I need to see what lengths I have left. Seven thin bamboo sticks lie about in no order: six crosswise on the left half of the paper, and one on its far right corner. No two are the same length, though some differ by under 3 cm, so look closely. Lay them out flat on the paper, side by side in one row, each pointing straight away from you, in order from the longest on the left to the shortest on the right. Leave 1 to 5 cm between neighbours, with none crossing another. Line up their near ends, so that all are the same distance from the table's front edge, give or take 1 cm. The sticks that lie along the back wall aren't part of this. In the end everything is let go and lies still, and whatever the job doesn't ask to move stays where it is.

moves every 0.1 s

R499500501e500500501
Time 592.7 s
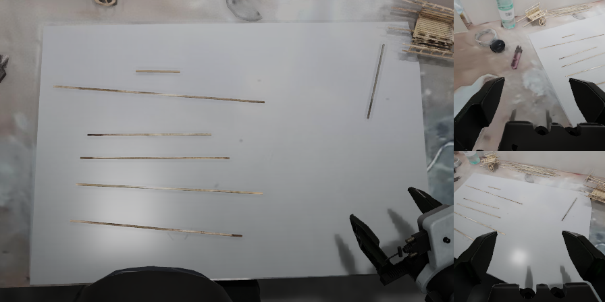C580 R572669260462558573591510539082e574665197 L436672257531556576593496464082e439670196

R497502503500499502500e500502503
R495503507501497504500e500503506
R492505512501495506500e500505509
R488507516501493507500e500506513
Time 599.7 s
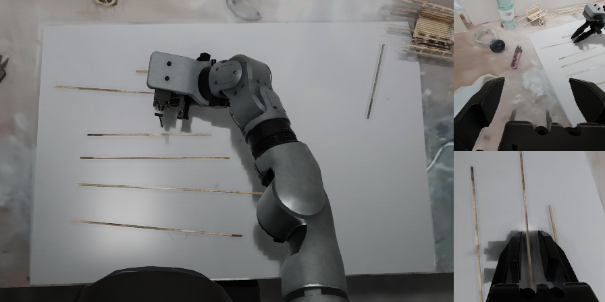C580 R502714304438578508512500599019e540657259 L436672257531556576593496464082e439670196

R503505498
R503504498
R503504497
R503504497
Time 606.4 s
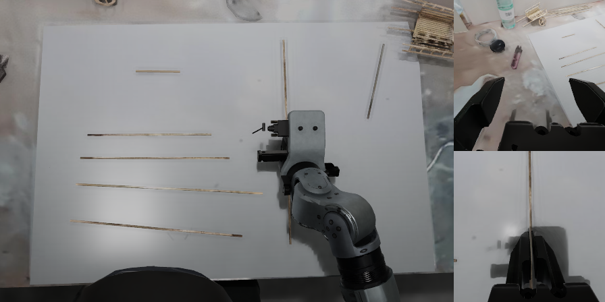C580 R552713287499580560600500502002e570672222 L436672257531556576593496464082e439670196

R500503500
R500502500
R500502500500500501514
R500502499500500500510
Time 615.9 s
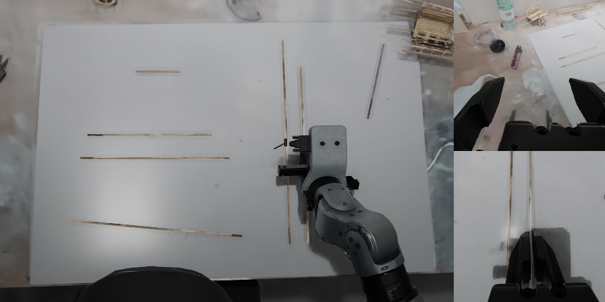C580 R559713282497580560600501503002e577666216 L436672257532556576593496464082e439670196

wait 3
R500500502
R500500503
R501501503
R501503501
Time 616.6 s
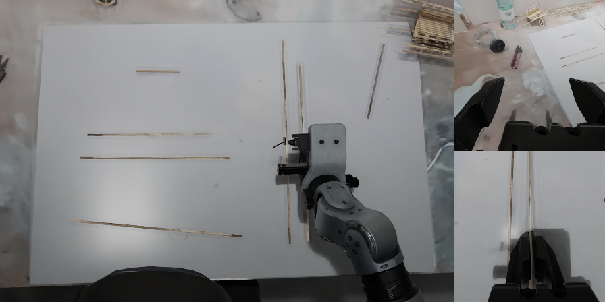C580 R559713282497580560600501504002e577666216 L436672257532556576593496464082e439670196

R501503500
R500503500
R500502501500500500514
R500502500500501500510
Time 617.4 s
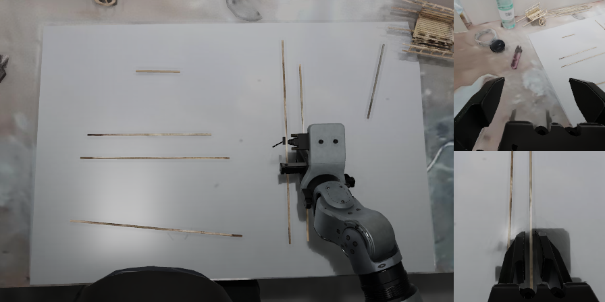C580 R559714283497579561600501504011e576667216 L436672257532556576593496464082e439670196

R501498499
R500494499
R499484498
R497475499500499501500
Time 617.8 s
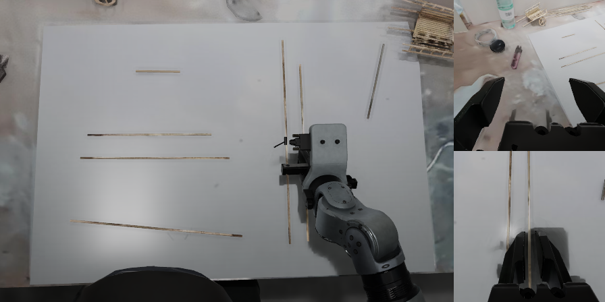C580 R560711282498580560600500503011e577666216 L436672257532556576593496464082e439670196

R482470493501487501500
R467470484500476501500
R454480477500468501500
R447492473500464502500
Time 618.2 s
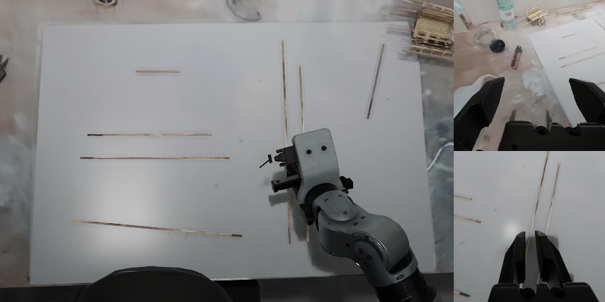C580 R549703277482580557595500530011e580661217 L436672257532556576593496464082e439670196

R446499471500463501505
R448501472501462500505
R447500472501462501505
R448501471500462501500
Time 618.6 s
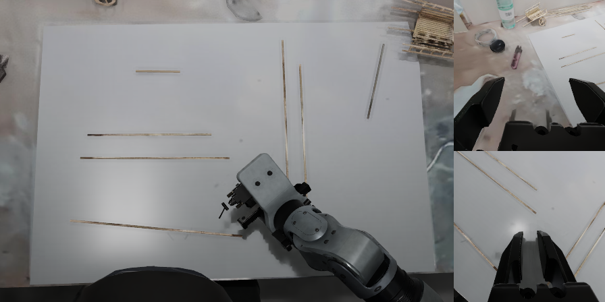C580 R531703268458579544573501569017e581659221 L436672257532556576593496464082e439670196

R448502469500462500500
R449504467499462499500
R450505466499463499500
R453506465498463499500
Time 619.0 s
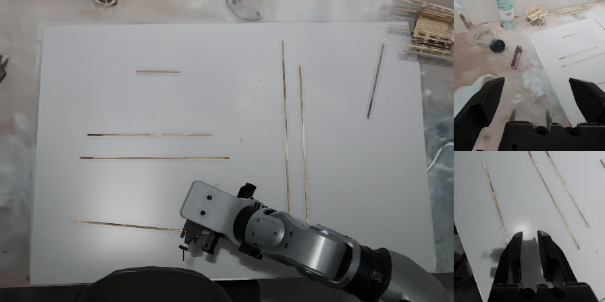C580 R513703259442579521534500594018e577661231 L436672257532556576593496464082e439670196

R462506470498470499500
R472506476498476498500
R487505486498487498500
R496503493499494498500
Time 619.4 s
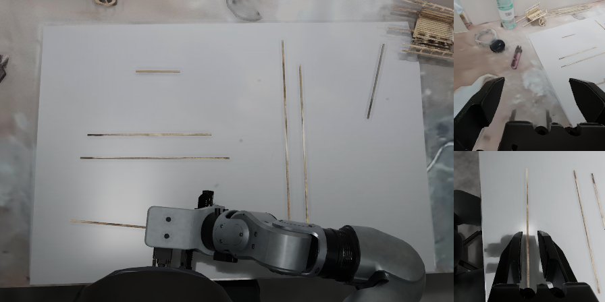C580 R503704252439579505509501600018e571663240 L436672257532556576593496464082e439670196

R500502497
hold
hold
hold
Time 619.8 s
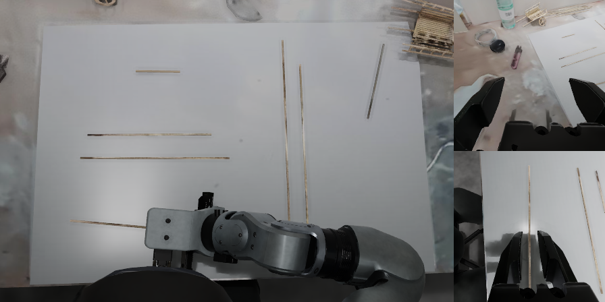C580 R503705251440580504509502600018e571663240 L436672257532556576593496464082e439670196

hold
hold
hold
R500507500
R500514500
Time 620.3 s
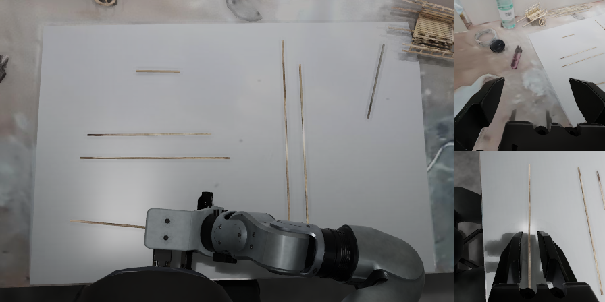C580 R503706251440580504508502600018e571663240 L436672257532556576593496464082e439670196

R499519501
R499521500
R499519500
R499515499
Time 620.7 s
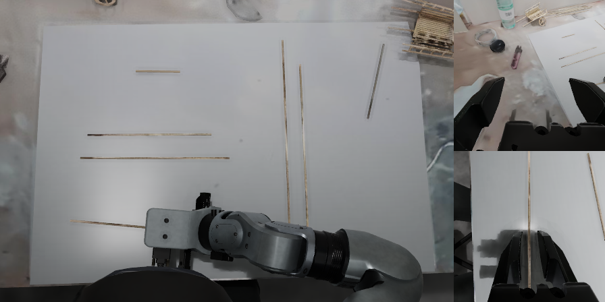C580 R503713252440580504508501600018e570664238 L436672257532556576593496464082e439670196

R499512500
R499510499
R501508499500501500483
R503507498499501499483
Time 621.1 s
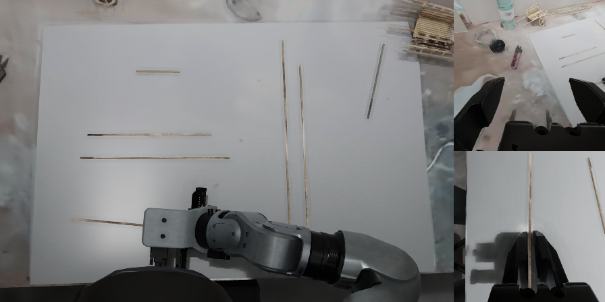C580 R501714252437578505508500600004e570665238 L436672257532556576593496464082e439670196

R505507497498501498494
R506507496498501497500
R506506497498501497500
R506507497498501497500
R505495496498501497499
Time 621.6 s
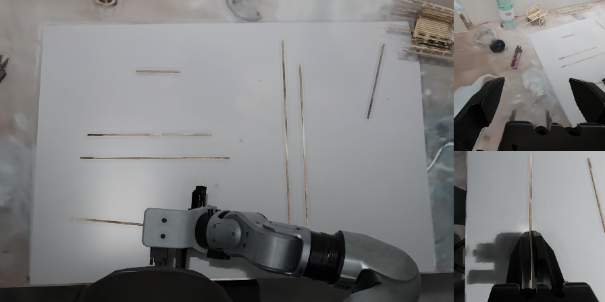C580 R501714252437578505508500600002e570665238 L436672257532556576593496464082e439670196

R505483497499501497499
R504473496
R499465499
R498475499
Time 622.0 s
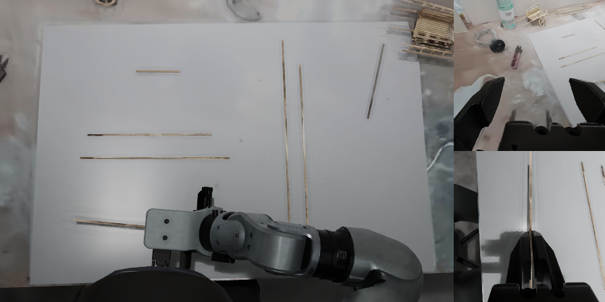C580 R504707251441581504509501600002e570664239 L436672257532556576593496464082e439670196

R498487499
R497495499
R497496500
R497496500
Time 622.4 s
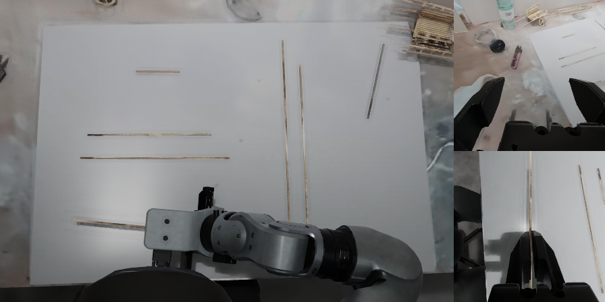C580 R504705251441581504509502600002e570663240 L436672257532556576593496464082e439670196

R497496500
R498497500
R499498500
hold
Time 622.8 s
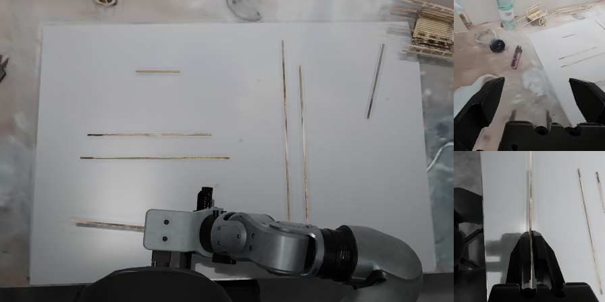C580 R503705251440580504508501600002e570663240 L436672257532556576593496464082e439670196

hold
hold
hold
R510500505500506500499
R519499509499512500499
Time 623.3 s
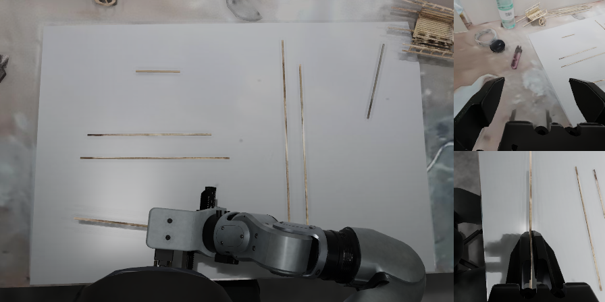C580 R505705252441580506513502599002e572662237 L436672257532556576593496464082e439670196

R535498516500523501499
R544496522501530501499
R551494527502535501499
R550491530503536502499
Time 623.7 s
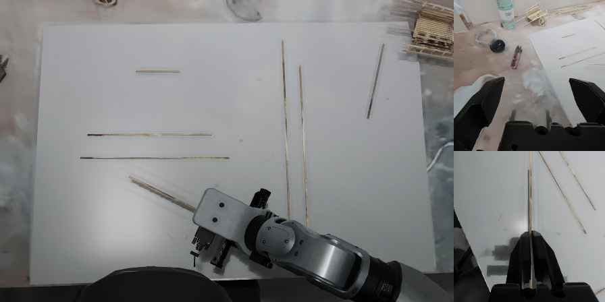C580 R522705258448581526548503588002e581658225 L436672257532556576593496464082e439670196

R553491532503537502499e516477470
R556493533502537501499e512478476
R556493533502538501499
R556494532502538501499
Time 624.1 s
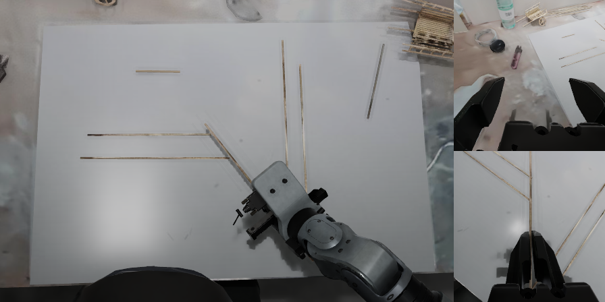C580 R541704267464580547581502558002e585652216 L436672257532556576593496464082e439670196

R559495530501539500499
R561496530501539500499
R557503526501536500499
R553511523500533500499
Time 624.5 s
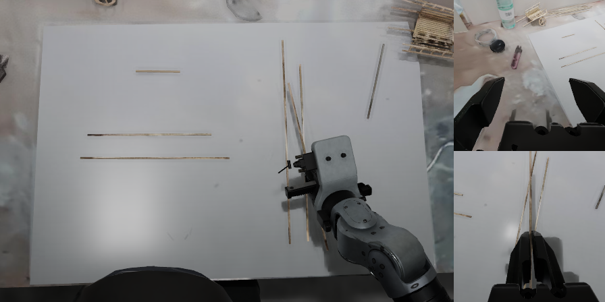C580 R559703277488579560598502518002e584653213 L436672257532556576593496464082e439670196

R536520514500521499499
R520526506499511499499
R510526500499503498499
R507521499
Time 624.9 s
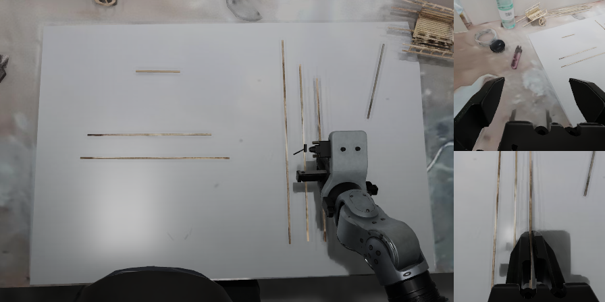C580 R565711280496580560600502504002e582658214 L436672257532556576593496464082e439670196

R506512499
R505506500
R504502500
R504501500
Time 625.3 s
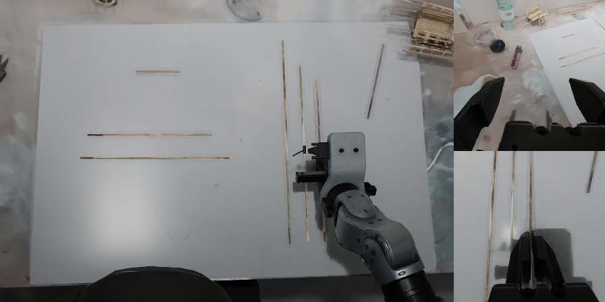C580 R566713280496580560600502504002e581659214 L436672257532556576593496464082e439670196

R504501499
R504501499
R503501499
R502500500
hold
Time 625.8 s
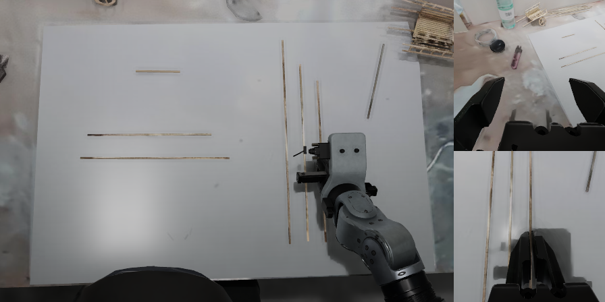C580 R566713279497580560600501504002e581659214 L436672257532556576593496464082e439670196

hold
R501501500
R501503499
R501503499
R499502499
R498502499500500500514
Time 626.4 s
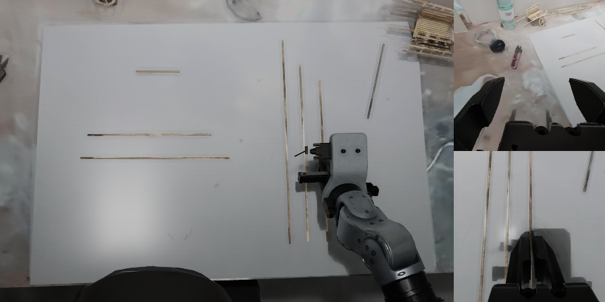C580 R567714280498580561600500503004e581659214 L436672257532556576593496464082e439670196

R498502499500500500510
R498501499500500500505
R499502498
R499502498
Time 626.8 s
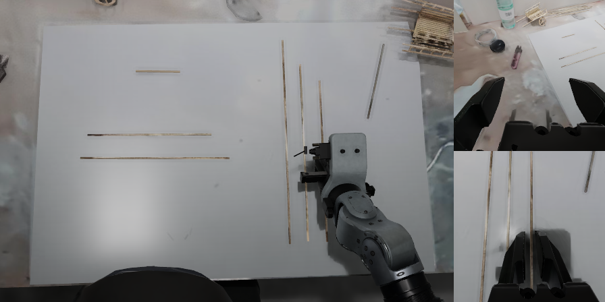C580 R567714280497579561600501503011e581659213 L436672257532556576593496464082e439670196

R498501499
R498498499
R499494499
R498483499
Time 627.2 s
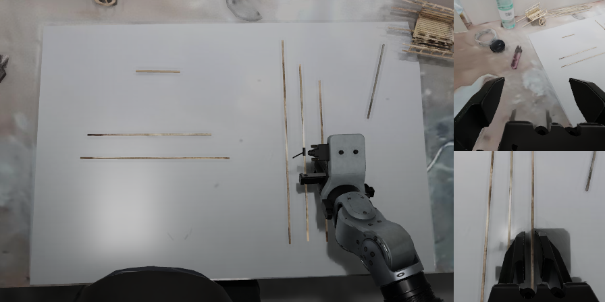C580 R566713279498580560600500504011e582659214 L436672257532556576593496464082e439670196

R498473501500499501500
R479469502501487501500
R461472501500475502500
R448483500500466502500
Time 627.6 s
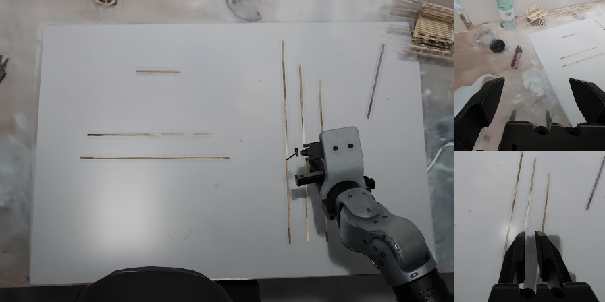C580 R559704280486580559597500523011e584654216 L436672257532556576593496464082e439670196

R444494497499463502500
R445502496500461500505
R446504496500461499505
R446505495500461498505
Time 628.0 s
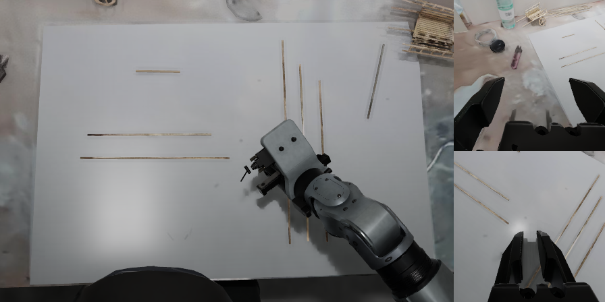C580 R538702280459579546576501565016e582654226 L436672257532556576593496464082e439670196

R446505495499462498500
R449506494499462498500
R450507495499462498500
R450507496499462498500
